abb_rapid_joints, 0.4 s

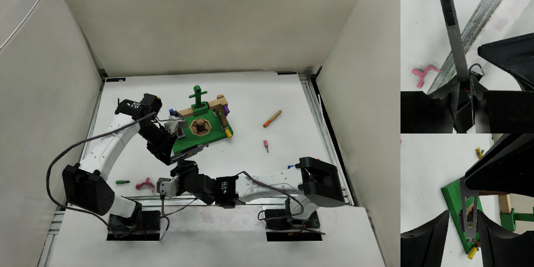R joints 84 91 55 12 32 -46, 152 118 191, 61 72 -35, 58 -9 81, 38. L joints -21 82 78 -82 30 27, 175 162 207, -12 -49 -86, -72 -56 42, 15. Camera -191 23 964, 53 2 -85, -1 -100 -3
T_ROB_R: MoveAbsJ [84.3,91.1,54.9,12.0,32.2,-45.9], vmax, fine, tool0;
T_ROB_R: g_MoveTo 37.8;
T_ROB_L: MoveAbsJ [-20.9,82.3,77.7,-82.5,30.4,26.7], vmax, fine, tool0;
T_ROB_L: g_MoveTo 14.6;

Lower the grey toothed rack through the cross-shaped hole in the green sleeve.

T_ROB_R: g_MoveTo 38.0;
T_ROB_L: MoveAbsJ [-21.2,83.0,76.9,-83.8,30.4,26.4], vmax, fine, tool0;
T_ROB_L: g_MoveTo 0.0;
